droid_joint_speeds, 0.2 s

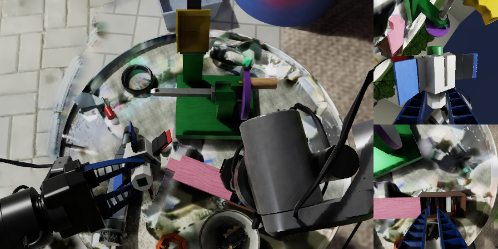R joints -111 -49 100 -124 100 -66 -146, 323 -74 100, 26 -5 -96, -36 -93 -5, 17. L joints -33 88 -77 -118 42 -44 -48, 315 113 175, 44 -90 -3, 59 26 77, 30. Camera 126 34 797, 41 1 -91, 3 -100 0

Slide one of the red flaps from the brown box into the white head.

[0.10, 0.08, 0.06, 0.01, 0.16, -0.01, 0.07, 0.83, 0.00, 0.00, 0.00, 0.00, 0.00, 0.00, 0.00, 1.00]
